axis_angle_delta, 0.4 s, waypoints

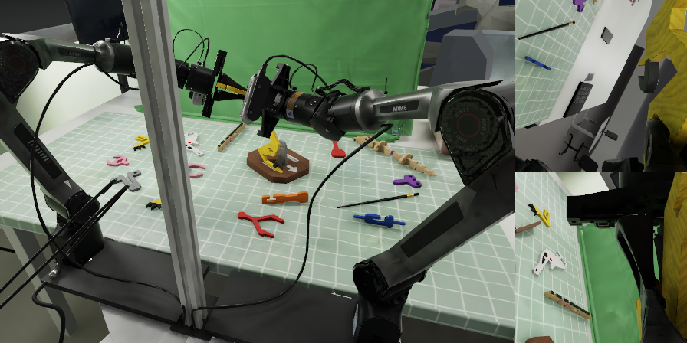R 252 4 293, 56 82 -12, 43 -16 89, 24. L 284 30 283, 33 -89 -32, 42 -17 89, 8. Camera -390 -207 531, 81 25 -54, 29 -96 0

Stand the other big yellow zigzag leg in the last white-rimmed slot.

right position: 0.0 0.0 0.1; rotation: 0.87 -0.44 -0.20 0.2; gripper: 2.0
left position: 0.0 0.0 0.0; rotation: -0.24 -0.96 0.10 0.1; gripper: 0.0
